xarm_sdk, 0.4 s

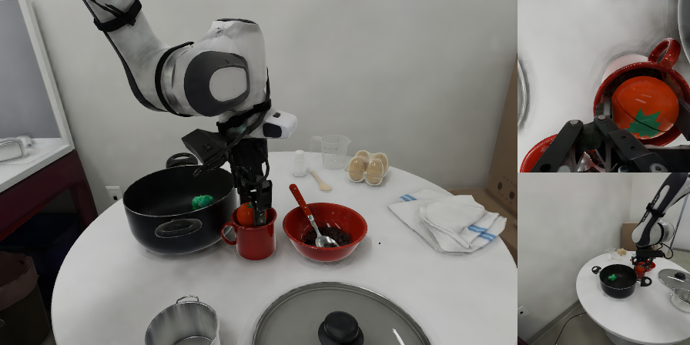R 598 -53 86, -1 0 -100, 56 83 -1, 56. Camera 133 -361 429, 77 48 -42, 50 -86 -6
arm.set_servo_cartesian([598.0, -52.9, 85.5, -179.6, -0.3, 146.2])
arm.set_gripper_position(562)

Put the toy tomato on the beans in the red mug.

arm.set_servo_cartesian([598.9, -53.2, 85.0, -179.9, -0.3, 146.3])
arm.set_gripper_position(209)
